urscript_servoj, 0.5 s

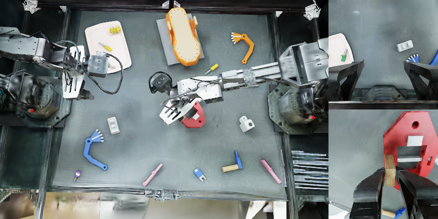R joints 5 20 1 1 69 50, -51 -38 76, -1 -1 -100, 71 -70 0, 14. L joints -1 -38 38 1 69 -2, 3 240 199, 0 -32 -95, -100 0 0, 69. Camera -284 22 937, 28 0 -96, 2 -100 1
servoj([0.0880, 0.3451, 0.0115, 0.0099, 1.2006, 0.8760]) # right
rq_move(204) # right
servoj([-0.0217, -0.6665, 0.6682, 0.0155, 1.2056, -0.0316]) # left
rq_move(0) # left

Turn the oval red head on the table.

servoj([0.0881, 0.3481, 0.0277, 0.0029, 1.1933, 0.8848]) # right
rq_move(255) # right
